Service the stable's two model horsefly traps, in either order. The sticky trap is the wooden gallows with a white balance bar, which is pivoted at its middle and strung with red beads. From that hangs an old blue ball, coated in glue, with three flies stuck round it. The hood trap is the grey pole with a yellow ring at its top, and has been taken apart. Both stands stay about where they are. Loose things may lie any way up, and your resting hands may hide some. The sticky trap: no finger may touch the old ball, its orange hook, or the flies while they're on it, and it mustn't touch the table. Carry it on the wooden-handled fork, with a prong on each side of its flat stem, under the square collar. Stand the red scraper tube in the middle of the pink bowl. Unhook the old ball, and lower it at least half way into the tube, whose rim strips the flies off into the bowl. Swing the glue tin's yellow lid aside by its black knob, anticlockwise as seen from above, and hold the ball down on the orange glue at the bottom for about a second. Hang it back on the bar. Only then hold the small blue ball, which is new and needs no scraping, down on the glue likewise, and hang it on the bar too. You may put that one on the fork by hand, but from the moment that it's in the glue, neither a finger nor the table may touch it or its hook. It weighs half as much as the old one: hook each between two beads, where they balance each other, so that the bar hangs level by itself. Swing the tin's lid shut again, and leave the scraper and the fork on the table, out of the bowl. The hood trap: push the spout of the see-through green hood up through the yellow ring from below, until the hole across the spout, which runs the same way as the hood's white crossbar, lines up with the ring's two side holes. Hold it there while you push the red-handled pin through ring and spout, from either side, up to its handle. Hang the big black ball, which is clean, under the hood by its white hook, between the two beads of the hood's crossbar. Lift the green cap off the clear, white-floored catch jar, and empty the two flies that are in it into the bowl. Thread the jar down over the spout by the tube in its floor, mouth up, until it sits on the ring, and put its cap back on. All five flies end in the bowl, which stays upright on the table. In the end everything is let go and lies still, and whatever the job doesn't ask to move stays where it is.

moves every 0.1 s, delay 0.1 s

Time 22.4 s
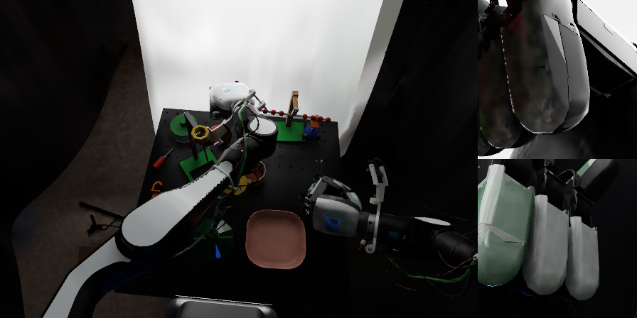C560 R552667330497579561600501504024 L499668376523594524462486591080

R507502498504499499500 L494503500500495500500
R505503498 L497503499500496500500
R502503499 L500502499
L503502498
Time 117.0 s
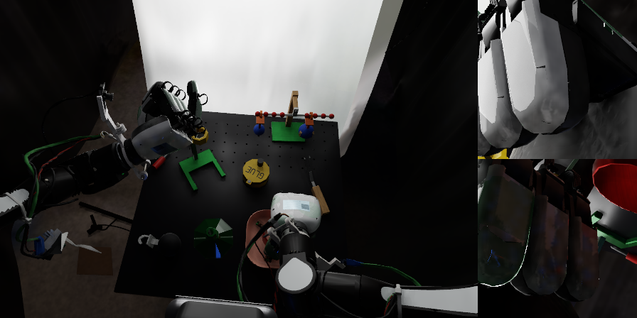C560 R523668303452586516467499405053 L471614358525513596593470480049

R530495477
R535502473
R526502482
R527503482
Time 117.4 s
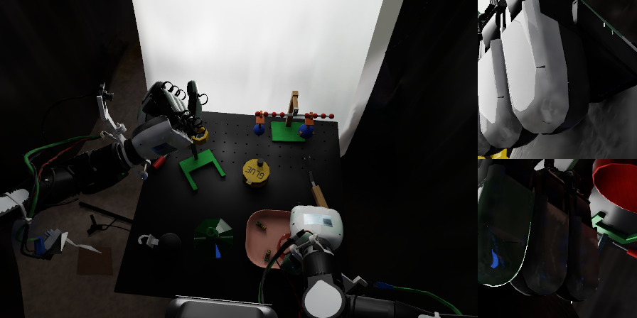C560 R533667293452586516466499406053 L471614358525513596593470480049

R528503479
R532505474
R529504479499502497490
R524505485500501497490
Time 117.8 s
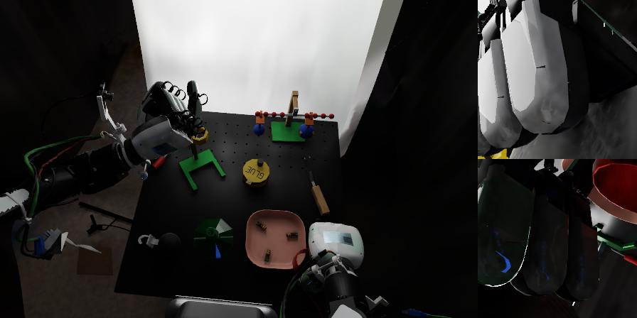C560 R541668286451585517466499406053 L471614358525513596593470480049

R519507487
R517508487
R514507490
R511504493500501498490
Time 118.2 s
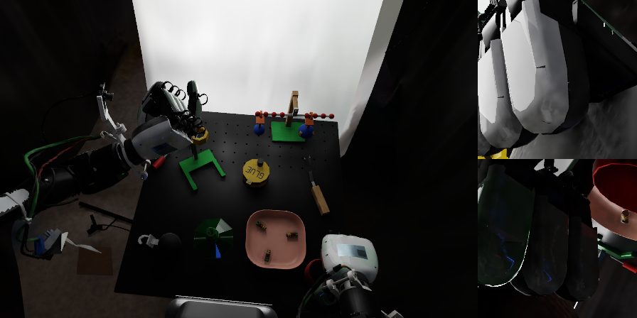C560 R545671283451585517466500406053 L471614358525513596593470480049

R507505496
R504506499
R501507499
R500508499
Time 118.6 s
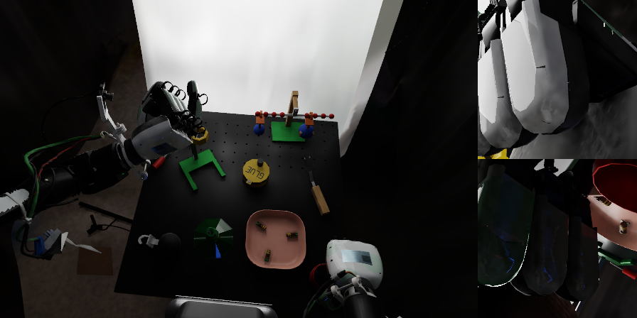C560 R547672281453586518465500406053 L471614358525513596593470480049

R500508500
R500505500500500500521
R500501500500500500521
R500499500501500500517
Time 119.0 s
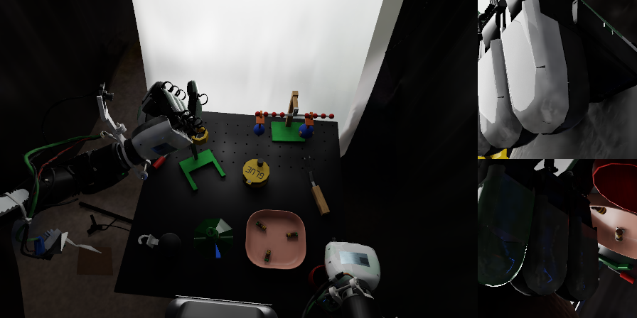C560 R547675281453586518465500406055 L471614358525513596593470480049

R501499500501500500510
R501500500500500500507
R501500500500500500505
R500499500500500500505
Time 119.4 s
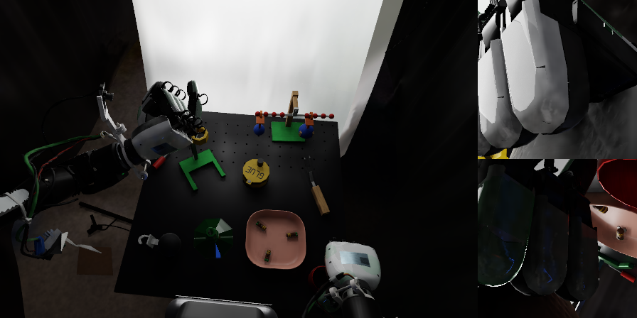C560 R547675281453586518465501406063 L471614358525513596593470480049

R500500500500500500505
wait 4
R502492499 L497505500497498495500
R504485498 L495509500493496490500
R504480501501498499500 L495515499489495488500
R504480503502497498500 L497518496488496486500
R501481505504496497500 L497518496488495485500
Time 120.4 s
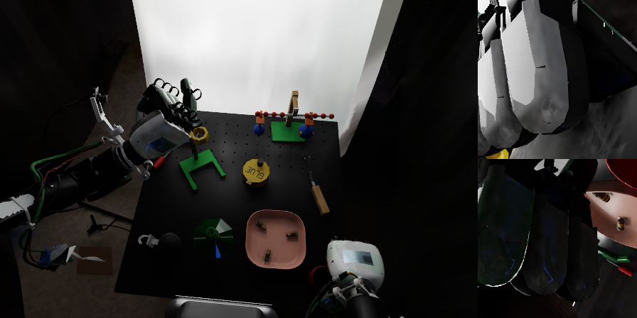C560 R548670281452586517468501405063 L468617359520520596589455491049

R499483505504495496500 L496518496488495485500
R493488507505493495500 L497518495488495485500
R488492510506491494500 L497518495489494485500
R485494510506489494500 L497518495489494485500
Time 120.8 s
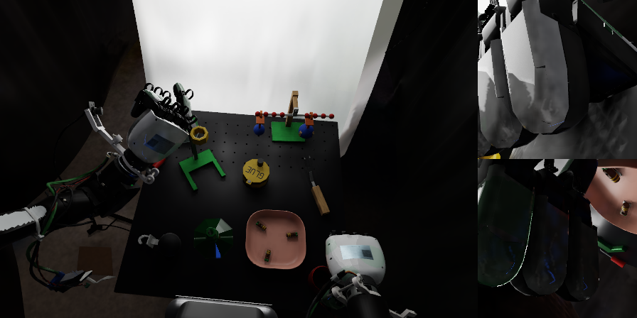C560 R547664284459589519478510403063 L464623359516533593575435510049

R482496509506489495500 L498518495489494485500
R483496508505489494500 L497518495489494485496
R483496508505489494500 L497518495489494484500
R481496509506489495500 L497518495489493484500
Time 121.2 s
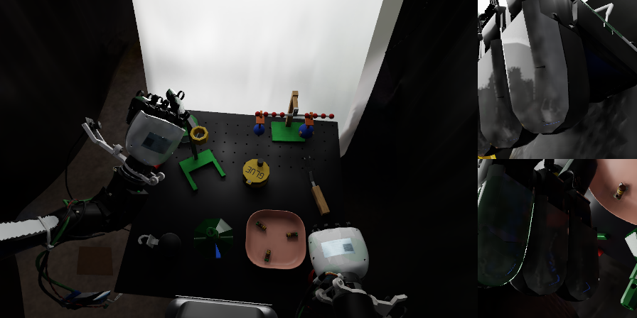C560 R541662287465592519495519402063 L460630358514543589558423528049

R482497509506490494500 L497517495489493485500
R482497508506490494496 L499517494490493485500
R481497508506490494500 L498516494490492484500
R482497508505490494500 L498517494490492484500
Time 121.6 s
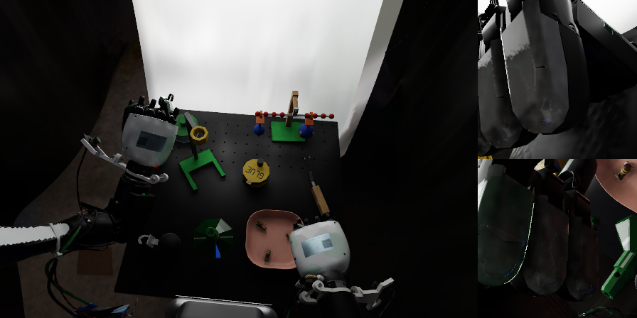C560 R536660291473593523512527405063 L457637357514553584536419546049

R481497508505490494500 L498516495491492484500
R481497508506489493500 L498515495491492484500
R480498507506489494500 L498515494491492485500
R480499507506490494500 L498515494491491485500
